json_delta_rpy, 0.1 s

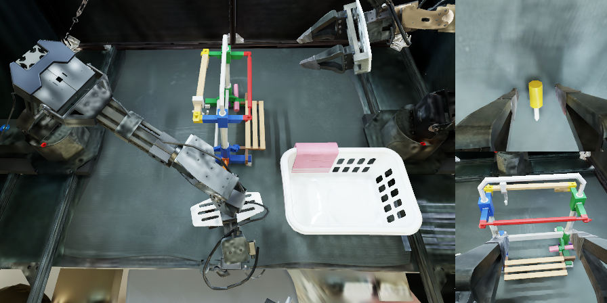R 44 -144 300, 7 94 -33, 100 -7 1, 59. L -210 12 14, 0 0 -100, -22 97 0, 36. Camera -399 -5 674, 50 2 -87, 1 -100 -2

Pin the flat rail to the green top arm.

{"left": {"grip": 0.00}}
